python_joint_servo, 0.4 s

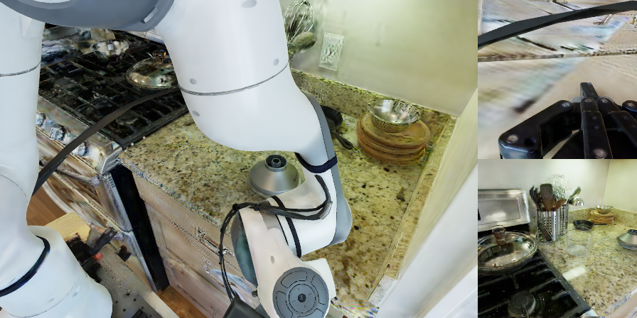R joints -34 26 -10 -144 80 145 -126, 322 -235 -89, 36 33 -87, -18 94 28, 0. Camera 30 -389 560, 58 49 -65, 65 -76 0
arm.servo_j([-0.588, 0.448, -0.176, -2.515, 1.388, 2.538, -2.203])
arm.gripper.move(0.000)

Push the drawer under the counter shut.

arm.servo_j([-0.585, 0.462, -0.171, -2.492, 1.420, 2.520, -2.213])
